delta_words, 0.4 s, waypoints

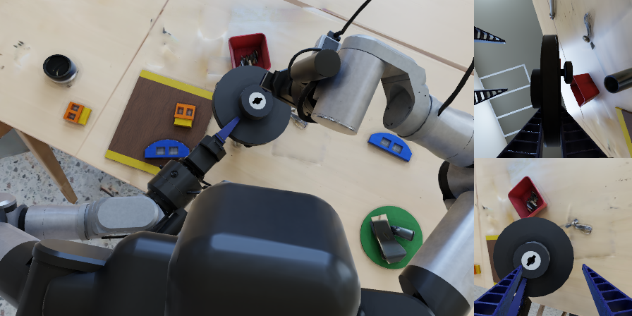R 102 765 291, -16 92 35, 88 29 -37, 87. L -5 831 261, 66 20 72, -31 95 2, 20. Camera 983, 0 98 22, 100 0 0

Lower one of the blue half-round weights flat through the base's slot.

R right 73 down 18 near 4 tipnear 3 tipright 1 close 40 L right 13 up 5 near 2 tipnear 13 tipright 10 close 20
